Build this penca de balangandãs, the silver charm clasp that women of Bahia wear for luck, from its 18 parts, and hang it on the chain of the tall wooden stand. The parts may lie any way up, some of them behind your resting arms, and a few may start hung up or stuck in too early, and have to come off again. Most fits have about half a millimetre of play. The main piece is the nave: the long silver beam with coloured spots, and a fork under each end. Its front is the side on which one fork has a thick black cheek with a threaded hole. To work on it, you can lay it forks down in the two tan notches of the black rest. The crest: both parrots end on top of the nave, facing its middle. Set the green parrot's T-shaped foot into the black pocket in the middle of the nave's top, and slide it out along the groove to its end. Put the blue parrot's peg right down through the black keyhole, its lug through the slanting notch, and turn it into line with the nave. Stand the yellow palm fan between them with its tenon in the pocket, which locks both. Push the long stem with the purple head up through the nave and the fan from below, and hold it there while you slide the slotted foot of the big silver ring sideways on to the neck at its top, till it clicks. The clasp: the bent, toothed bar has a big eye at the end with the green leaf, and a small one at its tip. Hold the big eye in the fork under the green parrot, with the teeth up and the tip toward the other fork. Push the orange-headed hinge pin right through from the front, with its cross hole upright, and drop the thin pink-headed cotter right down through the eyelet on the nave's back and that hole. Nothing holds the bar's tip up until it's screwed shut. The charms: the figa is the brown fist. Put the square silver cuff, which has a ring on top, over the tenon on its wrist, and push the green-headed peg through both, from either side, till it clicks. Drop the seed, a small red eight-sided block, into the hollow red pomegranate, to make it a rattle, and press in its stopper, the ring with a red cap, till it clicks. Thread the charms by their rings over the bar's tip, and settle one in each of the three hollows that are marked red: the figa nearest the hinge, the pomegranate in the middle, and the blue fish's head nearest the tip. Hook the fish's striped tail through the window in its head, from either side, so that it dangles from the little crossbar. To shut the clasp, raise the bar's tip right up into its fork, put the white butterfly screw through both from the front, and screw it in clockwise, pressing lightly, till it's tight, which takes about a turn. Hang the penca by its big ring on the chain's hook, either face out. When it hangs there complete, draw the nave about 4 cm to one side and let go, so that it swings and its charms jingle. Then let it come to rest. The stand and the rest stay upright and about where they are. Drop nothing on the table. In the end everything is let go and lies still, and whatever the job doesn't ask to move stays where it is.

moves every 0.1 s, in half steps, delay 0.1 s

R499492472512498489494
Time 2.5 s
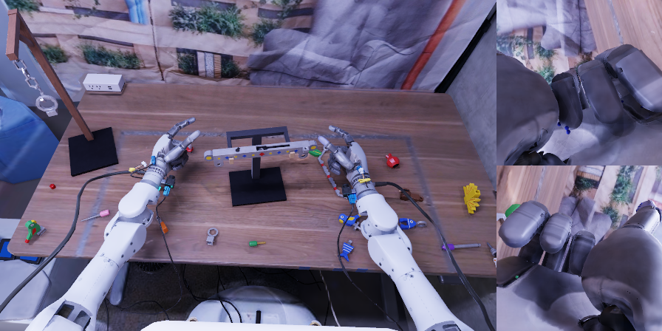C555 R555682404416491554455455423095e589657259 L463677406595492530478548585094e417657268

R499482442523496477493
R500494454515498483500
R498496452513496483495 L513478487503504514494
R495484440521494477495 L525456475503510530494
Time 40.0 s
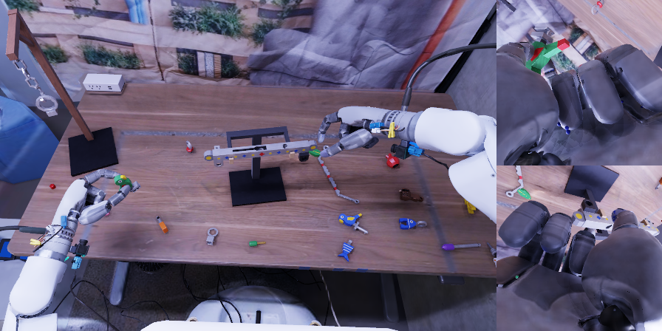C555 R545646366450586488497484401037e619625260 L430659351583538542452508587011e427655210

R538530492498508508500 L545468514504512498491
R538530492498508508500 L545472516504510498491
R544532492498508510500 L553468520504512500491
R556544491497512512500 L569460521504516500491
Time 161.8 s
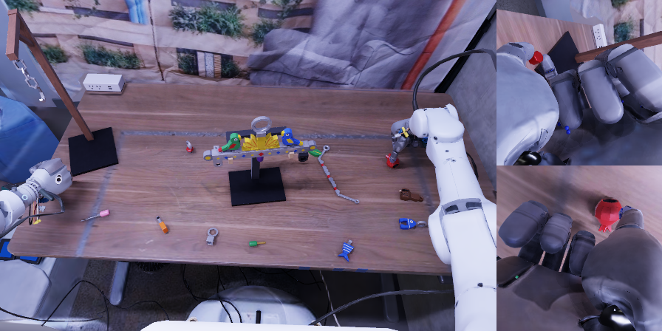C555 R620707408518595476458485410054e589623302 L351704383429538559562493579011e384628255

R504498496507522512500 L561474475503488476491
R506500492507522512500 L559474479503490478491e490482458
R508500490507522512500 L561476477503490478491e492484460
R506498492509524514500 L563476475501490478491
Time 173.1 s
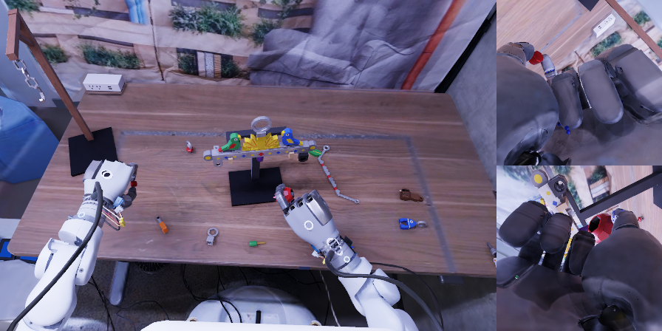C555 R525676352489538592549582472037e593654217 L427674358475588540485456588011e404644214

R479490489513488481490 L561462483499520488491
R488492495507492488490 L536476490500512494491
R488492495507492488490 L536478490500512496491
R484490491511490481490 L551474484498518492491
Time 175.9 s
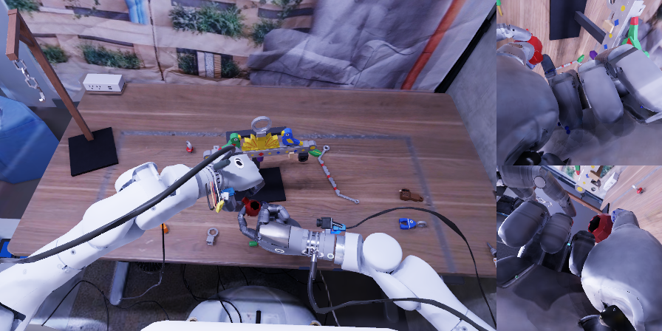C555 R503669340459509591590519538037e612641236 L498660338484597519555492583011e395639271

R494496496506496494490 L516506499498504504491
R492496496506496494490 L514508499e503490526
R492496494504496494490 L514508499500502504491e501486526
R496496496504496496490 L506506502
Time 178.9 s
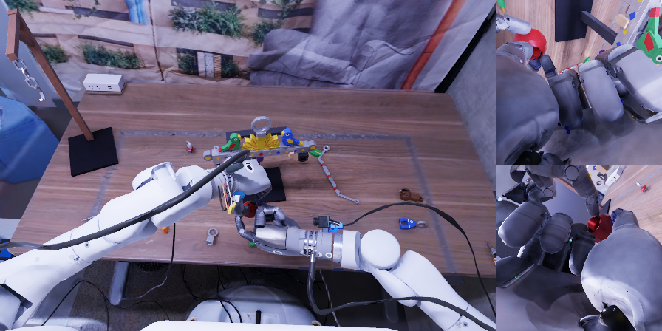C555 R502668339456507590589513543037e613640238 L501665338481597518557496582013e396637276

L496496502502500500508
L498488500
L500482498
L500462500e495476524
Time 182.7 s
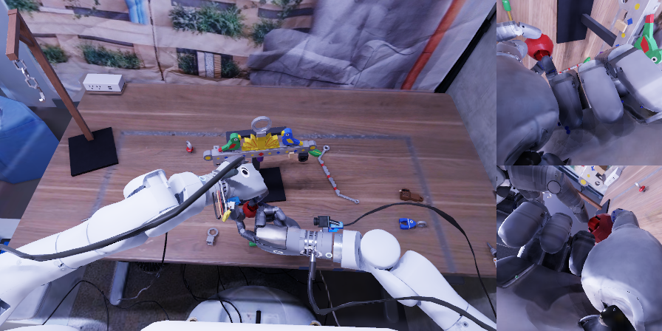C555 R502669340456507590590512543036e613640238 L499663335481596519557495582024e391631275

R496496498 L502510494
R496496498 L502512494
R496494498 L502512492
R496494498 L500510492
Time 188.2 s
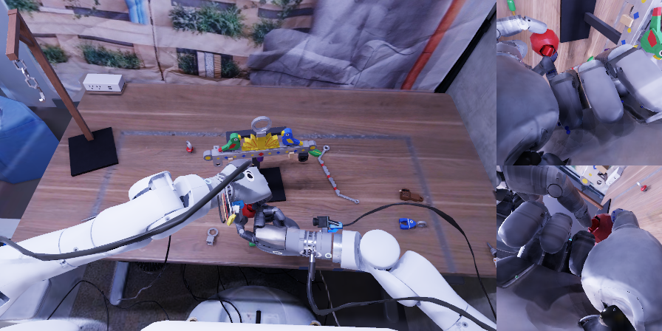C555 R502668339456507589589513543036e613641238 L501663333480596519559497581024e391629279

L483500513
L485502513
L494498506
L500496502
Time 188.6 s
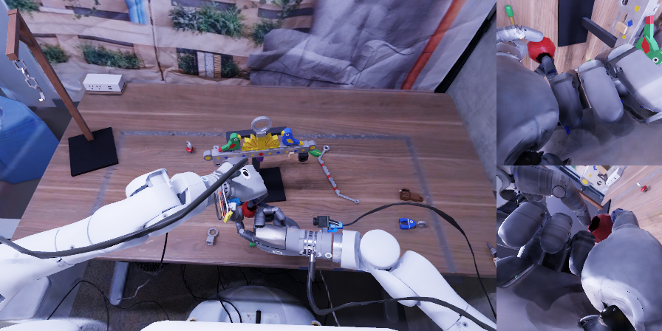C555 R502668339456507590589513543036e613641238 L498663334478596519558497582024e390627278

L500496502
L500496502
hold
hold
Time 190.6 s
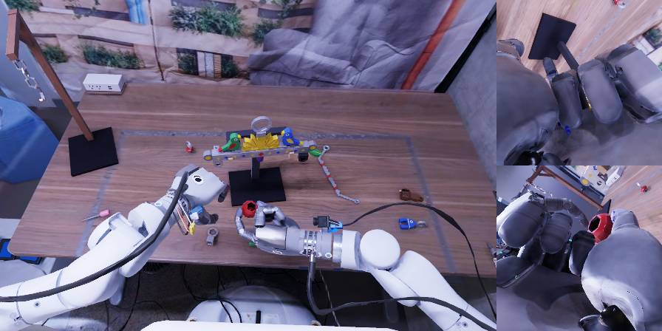C555 R502668339456507590589513543036e613641238 L480670340491597521523481596031e380621253

L456542548501476486500
L458540552501476488500
L460538556502478490500
L476526539502486492500
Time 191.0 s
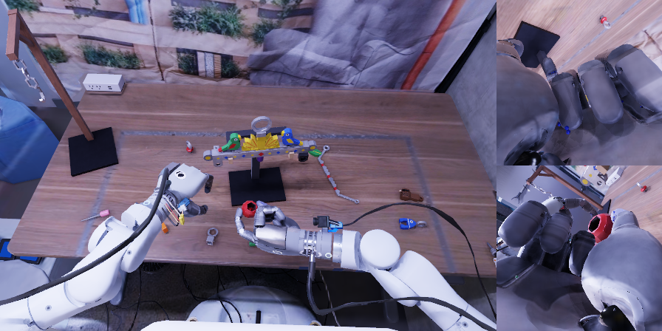C555 R502668339456507590589513543036e613641238 L472678350496597522506478597032e383629247

L476522545504486492508
L472526555504484490508
L467532564502480490500
L478520545502486494500
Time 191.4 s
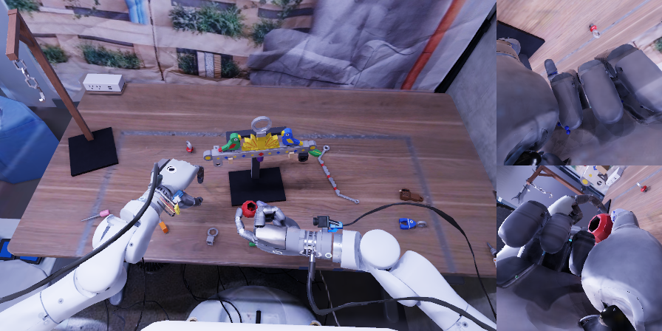C555 R502668339456507590589513543036e613641238 L466683360499597524494476597039e387635247

L482516547502488494500
L479518559504488492500
L473524569504484490500
L482518549502488494500
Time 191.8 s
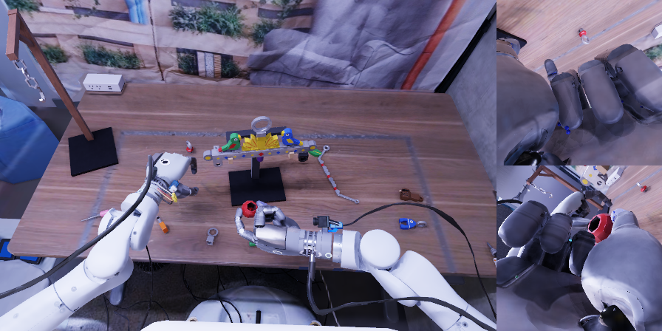C555 R502668339456507590589513543036e613641238 L462687370502597526483475595039e391640250

L484516551502490494507
L483516561504488494507
L477520571504486492500
L486514551502490494500
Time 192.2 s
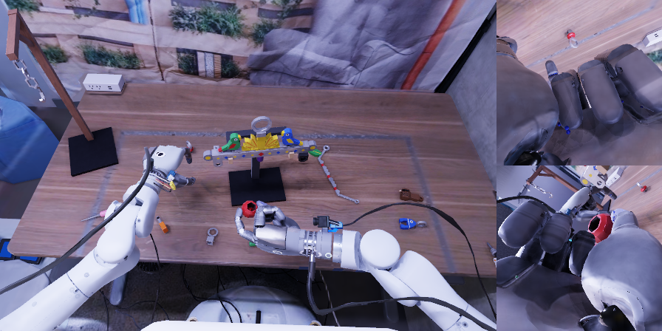C555 R502668339456507590589513543036e613641238 L457690381504596528474474593045e396645254

L486512553502492494500
L485514563502490494500
L481518573502488494500
L490510554502492496500
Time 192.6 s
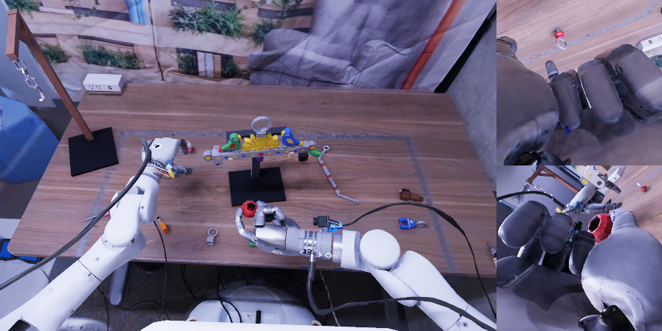C555 R502668339456507590589513543036e613641238 L453694392506596529466475591045e401649260

L490510554502492494500
L487514563504490494500
L485516567502490494500
L492510552502492496500
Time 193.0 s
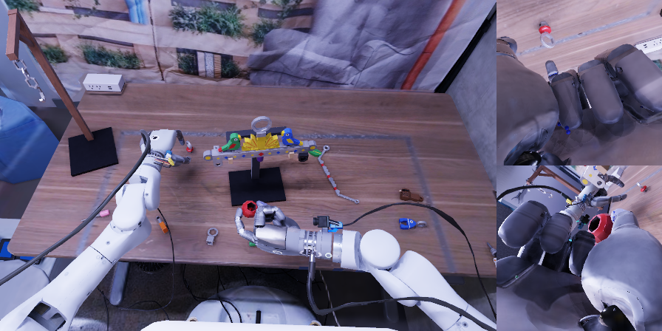C555 R502668339456507590589513543036e613641238 L450697404507595531459475588045e407651266

L496512542502494496500
L500518534
L499520528500498498500
L499514524
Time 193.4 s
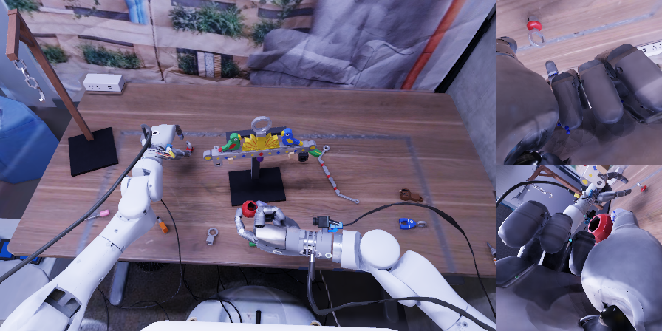C555 R502668339456507590589513543036e613641238 L448700411508594532455475586045e411652272

L501512520500498498500
L503510516
L503510514500498498500
L503510514
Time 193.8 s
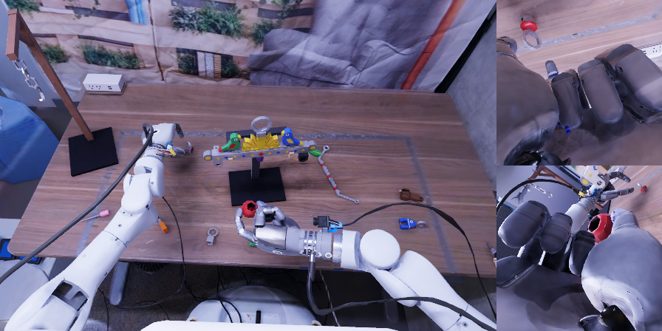C555 R502668339456507590589513543036e613641238 L448702415509594532454475585045e414653275

L503510514
L505506512502500500500
L504504508
L504502502
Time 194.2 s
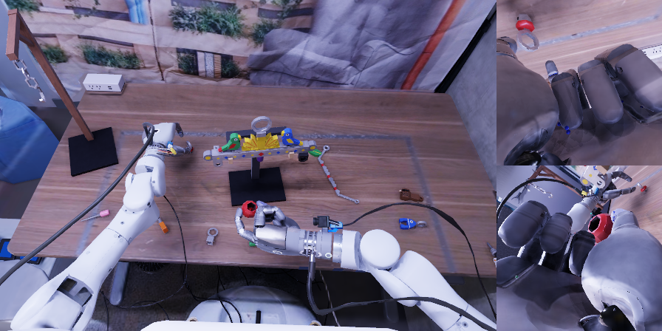C555 R502668339456507590589513543036e613641238 L447704417509594533453475585045e415653277

L504500502
L504500502
L504500502
hold
hold
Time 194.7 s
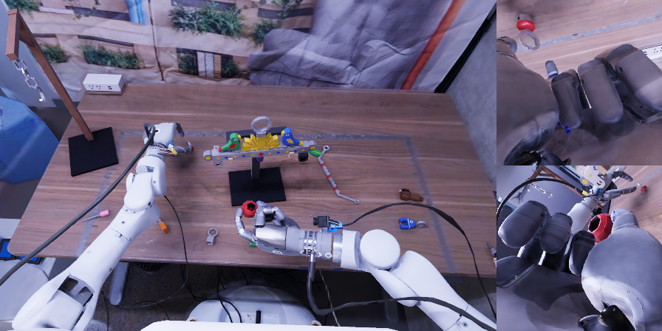C555 R502668339456507590589513543036e613641238 L448704417509594533453475585045e416653277

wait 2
L502510504500486498500
L506520508500474498500
L516528507500478498500
L516524507500490498500
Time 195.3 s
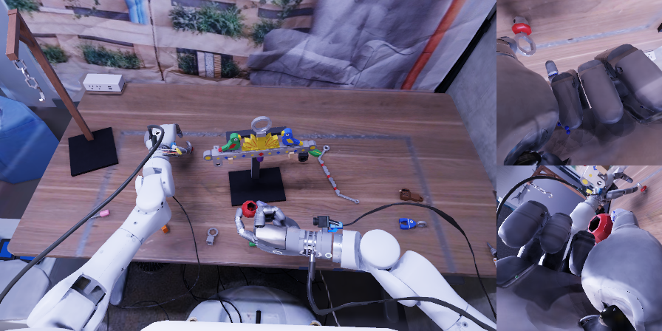C555 R502668339456507590589513543036e613641238 L447706418505594534444475579045e421655278

L506520508500494498500
L500516508
L502516506
L500514504
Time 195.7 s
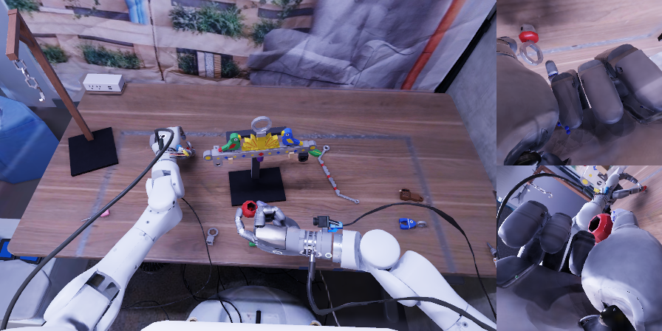C555 R502668339456507590589513543036e613641238 L449710420505594534441475577045e426656280

L500510504
L502504502498500500490
L502500502500500500490
L502498504500500500490
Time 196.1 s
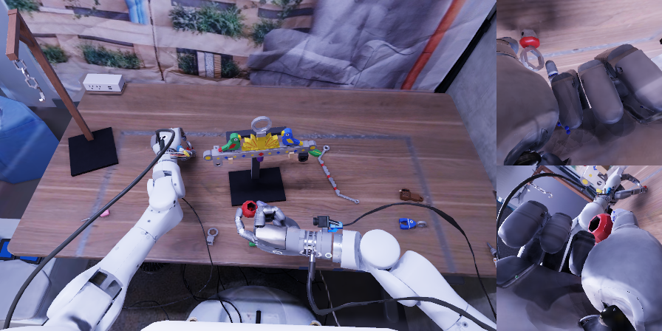C555 R502668339456507590589513543036e613641238 L449712420505594534441476577040e427655281

L504500504500500500495
L502500504500500500493
L502500502500500500495
L500500502500500500473
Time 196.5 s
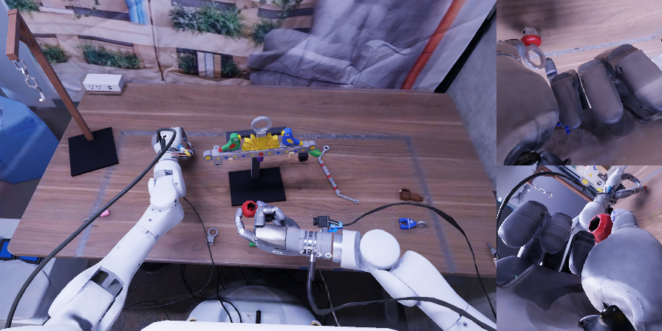C555 R502668339456507590589513543036e613641238 L450712421505594534441476577028e428655282

L500500500500500500475
L500500500500500500475
L500500500500500500475
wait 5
R500502498482498497490 L500482500
R500504496466498494490 L500464500
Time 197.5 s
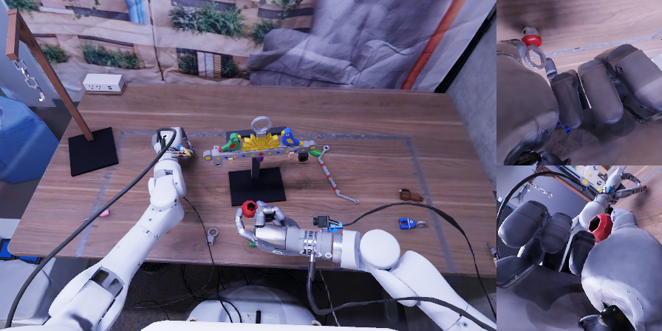C555 R502669339456510589589514543036e613640239 L450712421505594534441476577027e427655282

R500492500470496493490 L502440498
R500490502476496495490 L502430494500502500490
R500494504478498495490 L502432494
R500496502480498495490 L505434486500506500490
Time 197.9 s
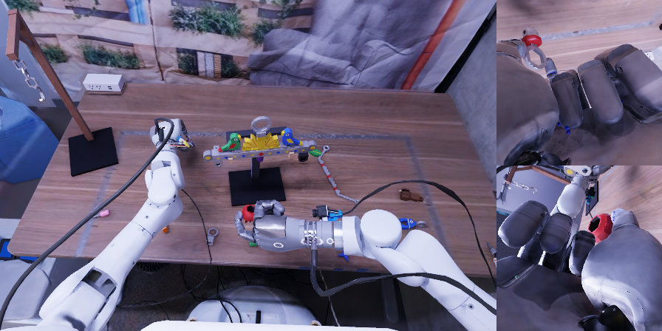C555 R502670338455531584589520540036e614638246 L451701420506594533441476578027e423654281

R498494502480498495490 L513434475496510498490
R498496502478498495490 L513430471496512498490
R498494504486498497490 L505448482500508500490
R500498506486498497490e499490532 L505450480500508500490
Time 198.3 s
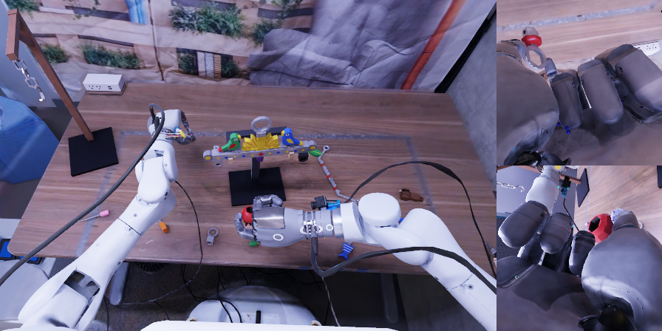C555 R501670337455545577589524538036e613638253 L454688416509595530447479582027e417652279

R500502500480498497490 L513446471496510498490
R502502502478498495490 L515430471496512498490
R502500504486500497490 L507448482498508500490
R500498506 L509448482498510500490
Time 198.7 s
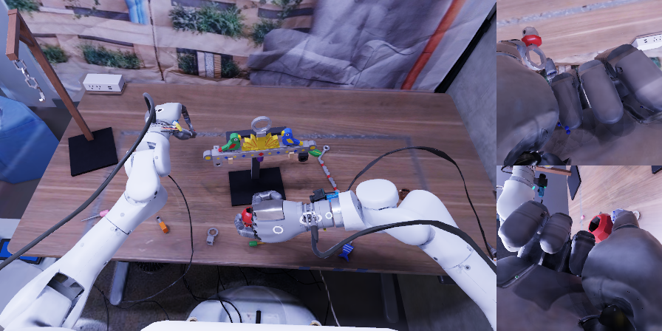C555 R501670337455556569589527536036e613637259 L457678411512596527452482586027e411649278

L515442473498512498490
L517426473498514498490
L511448479498510498490
L513448479498510498490
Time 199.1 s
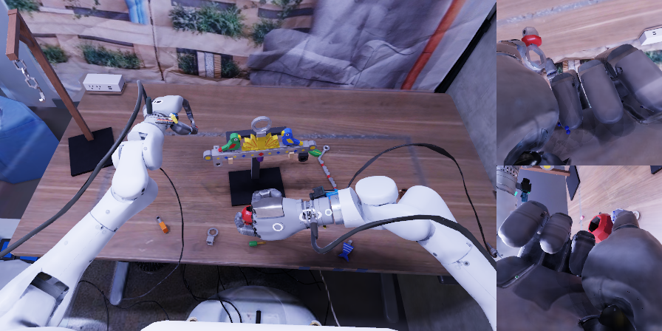C555 R501670337455557569589527536036e612637260 L461668405515596523459485590027e406646278

L519442469496514498490
L523430467498516498490
L511446479500510500490
L515452475498512500490
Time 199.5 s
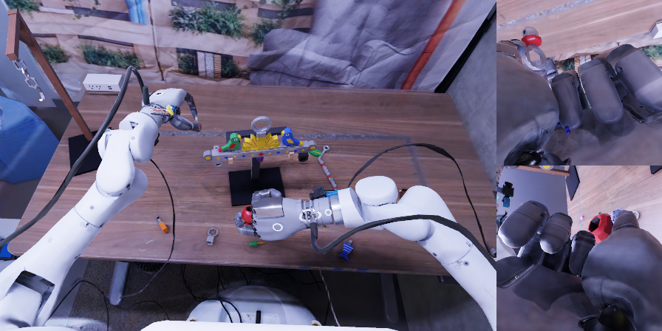C555 R501670337455557569590527536036e612637260 L465658399519597518468489594027e402642278

L522450463496516498490
L526438461496518496490
L515454473498512498490e480476505
L517458471498514498490e480476503
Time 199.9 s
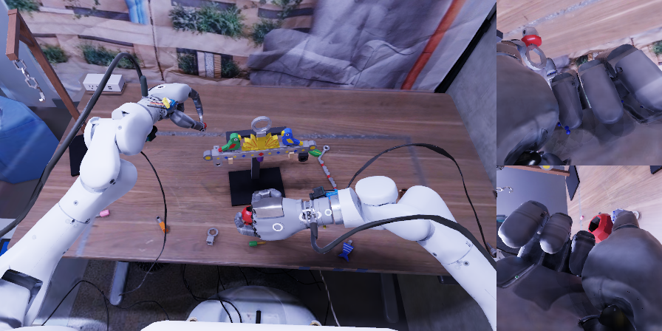C555 R501670337455557569590527536036e612637260 L469651393522597512477493597027e399639279

L524458459496520498490
L530450453496522498490
L519460469498514498490
L523468467496516498490
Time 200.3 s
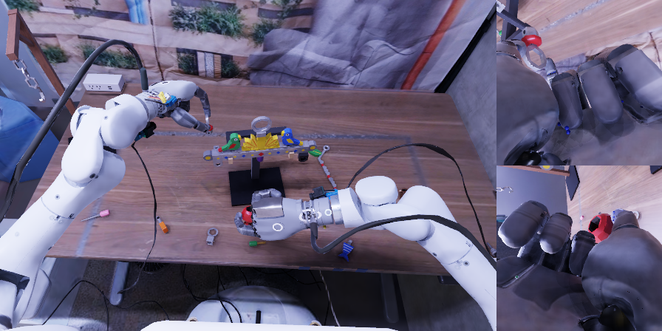C555 R501670337455557569590527536036e612637260 L475643384525597505491497600027e396635279

L530472455494520498490
L536468446494524496490
L521476469498514498490
L521486469496516498490
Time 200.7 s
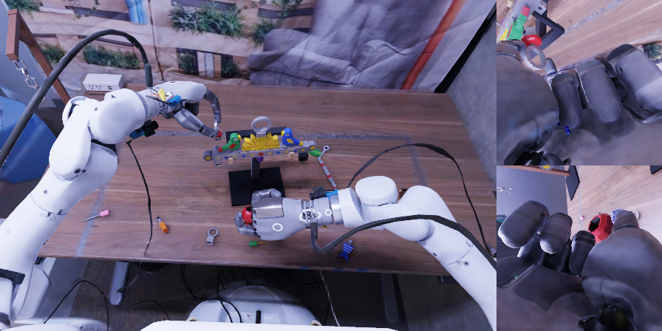C555 R501670337455557569590527536036e612637260 L482638375527596497504502600027e395634280

L534494452494522496490
L538494446492524496490
L536508446492524496490
L536518446494524496490
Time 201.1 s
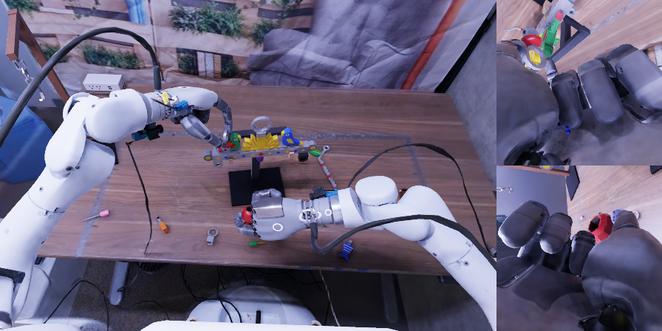C555 R501670337455557569590527536036e612637260 L488638365528595488520507598027e395634280

L536530444492524496490
L522522465494514498490
L521530469494512498490
L526540461492516496490
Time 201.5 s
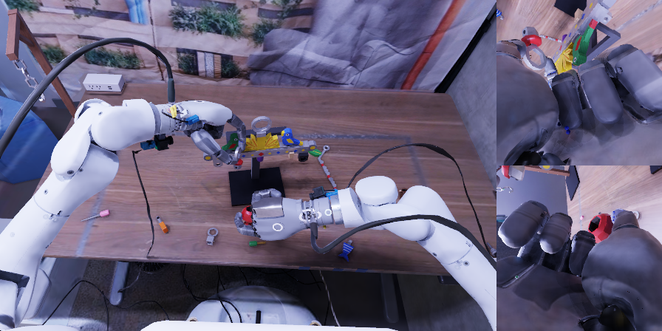C555 R501670337455557569590527536036e612637260 L494641356527594480533510594027e396636279

L532550453490520496490
L522540465492514498490e500506492
L515534473494510498490e498502490
L509534476496508498490
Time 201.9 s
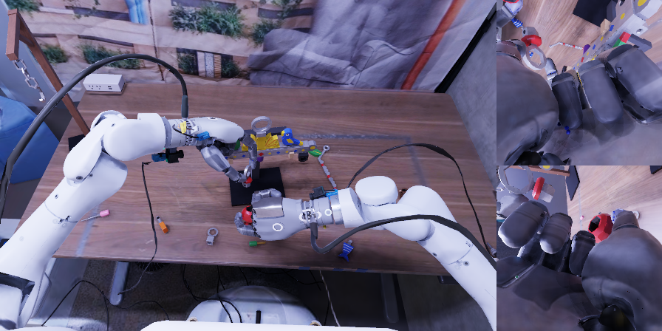C555 R501670337455557569590527536036e612637260 L499649349526593473543513589027e397638277

L509534478496506498490
L507528480496506500490
L505522484
L503518488498504500490
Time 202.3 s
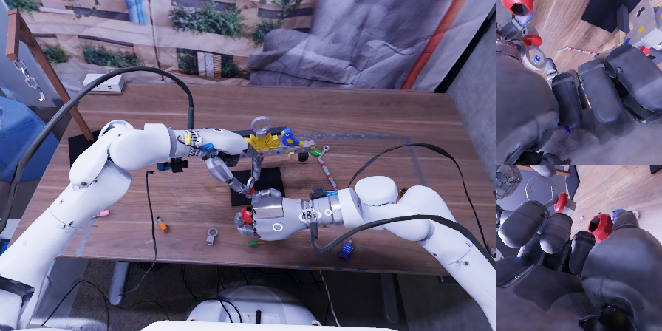C555 R501670337455557569590527536036e612637260 L501654345526592470547515587027e397639275

L504516490
L504514492
L506514490498502498490
L505514488498504498490
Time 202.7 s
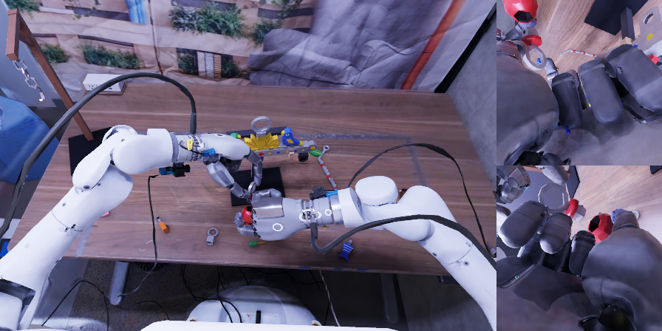C555 R501670337455557569590527536036e612637260 L502656344525592469549515586027e397640274

L502512492
L500506498
hold
hold
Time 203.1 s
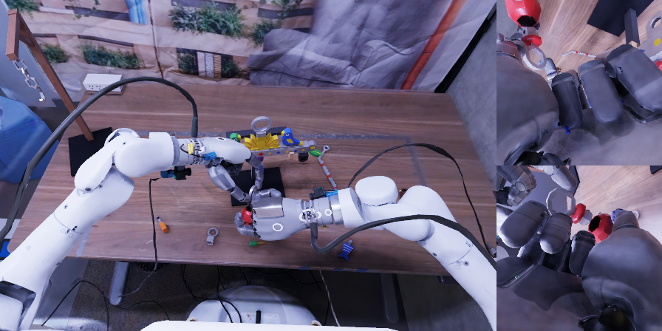C555 R501670337455557569590527536036e612637260 L502658343525591468550515585027e397640274

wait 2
L500504496
L498510492
L498510492
L496506496
L496504498
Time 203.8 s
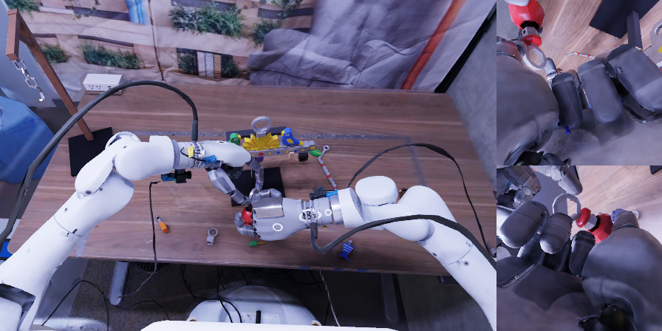C555 R501670337455557569590527536036e612637260 L502659341526591468550516585027e397640273

L498504500
L498504500
L498502498
L498504498
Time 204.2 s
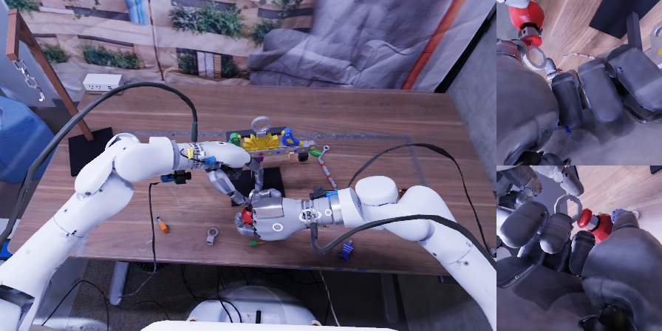C555 R501670337455557569590527536036e612637260 L502660341526591468550516585027e397640272

L498504498
L498508498
L496512496
L496514494
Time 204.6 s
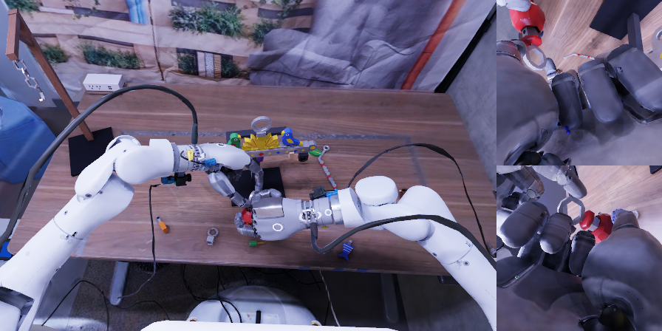C555 R501670337456558569590527536036e612637260 L502661341526591468550515585027e397641271

L496516492
L498514492
L498514494
L498508496
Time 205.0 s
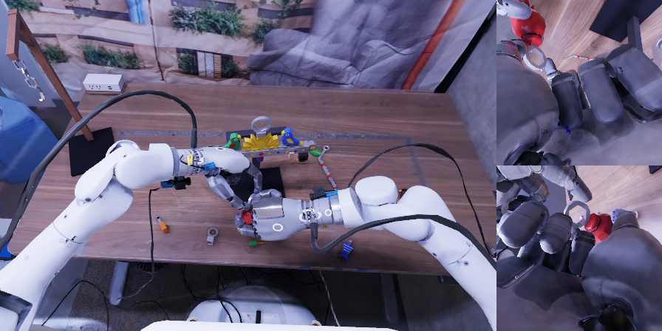C555 R501670337456558569590527535036e612637260 L502663340526591468550515585027e396641270

L498504496
L498504496
L498504496
L498504498
L498504498
L500504498
L500504498
L500504498
L500504498
L500504498
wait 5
L500502498500500502514
hold
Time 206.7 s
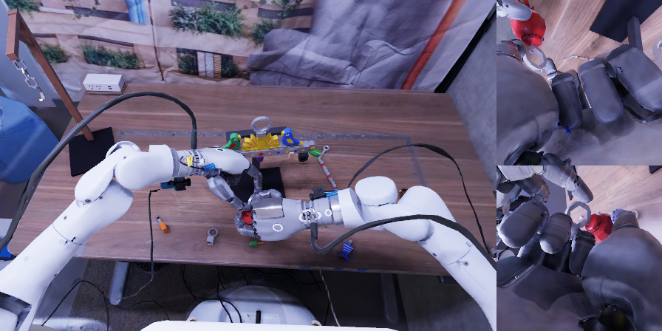C555 R501671337456558569590527535036e612637260 L501663340526591469550515585027e396641269

hold
R504508498 L502496504500500498493
R504510496 L500494506502500498491
R504508498 L500494506
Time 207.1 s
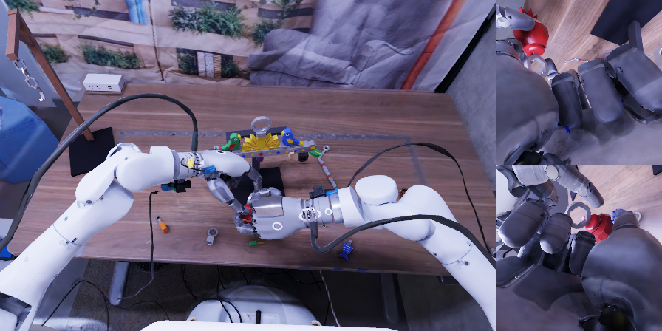C555 R501669338455557569589527536036e612637260 L501665339525591468550517585032e396641269

R502506498 L500494504
R502506500 L500494504
R502504500
L498498502500500500509
